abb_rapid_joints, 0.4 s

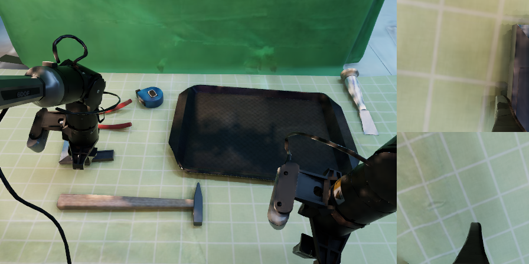R joints 37 75 -43 2 52 -36, 187 -149 101, 11 12 -99, 94 -33 7, 60. L joints -11 118 -79 16 58 -118, 386 280 16, 2 24 -97, 99 12 5, 23. Camera 13 24 528, 66 0 -75, 2 -100 2
T_ROB_R: MoveAbsJ [36.8,74.6,-43.2,2.3,51.9,-35.6], vmax, fine, tool0;
T_ROB_R: g_MoveTo 59.7;
T_ROB_L: MoveAbsJ [-11.1,117.7,-78.9,16.5,57.8,-117.6], vmax, fine, tool0;
T_ROB_L: g_MoveTo 23.0;

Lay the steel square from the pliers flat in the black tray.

T_ROB_R: g_MoveTo 59.9;
T_ROB_L: MoveAbsJ [-11.0,113.0,-84.5,14.9,67.6,-114.4], vmax, fine, tool0;
T_ROB_L: g_MoveTo 0.0;
